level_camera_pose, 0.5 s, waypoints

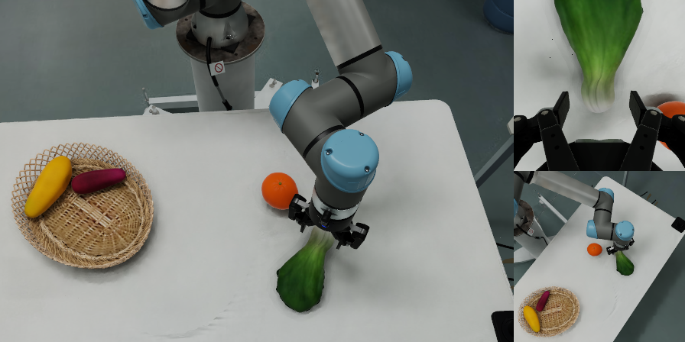R 129 829 305, 0 100 0, -89 0 46, 72. Camera 887, 1 88 47, 100 -1 0
R532707326500600500411500546072

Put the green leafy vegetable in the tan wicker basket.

R532717326500600500411500546032
